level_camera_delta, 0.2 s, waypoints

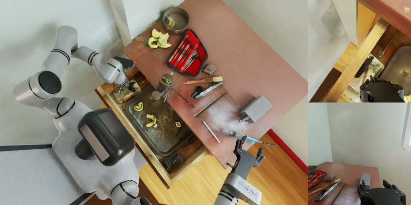R 352 663 -16, 59 26 76, 80 -3 -60, 64. L -141 953 274, 6 100 3, 96 -5 -29, 9. Camera 842, 0 98 21, 100 0 0

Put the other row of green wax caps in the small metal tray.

L499512499500502500491
